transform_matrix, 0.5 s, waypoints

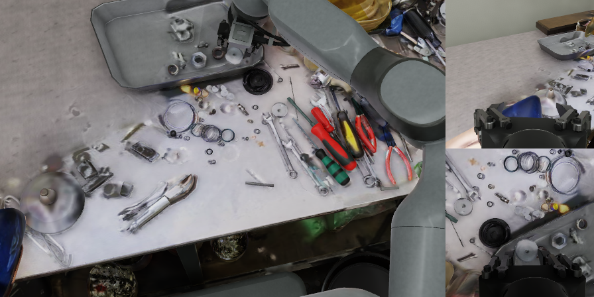R 691 -147 93, 16 5 -99, 40 91 11, 41. L 303 456 253, 77 -30 -56, -38 -93 -2, 89. Camera 91 14 1166, 34 -7 -94, -22 -98 0
right matrix: -0.902 0.401 0.158 0.691 0.413 0.909 0.052 -0.147 -0.123 0.112 -0.986 0.093; gripper: 0.041
left matrix: 0.515 -0.377 0.770 0.303 -0.229 -0.926 -0.300 0.456 0.826 -0.022 -0.563 0.253; gripper: 0.089

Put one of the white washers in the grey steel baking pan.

right matrix: -0.846 0.494 0.199 0.734 0.513 0.857 0.053 -0.154 -0.144 0.147 -0.979 0.035; gripper: 0.000
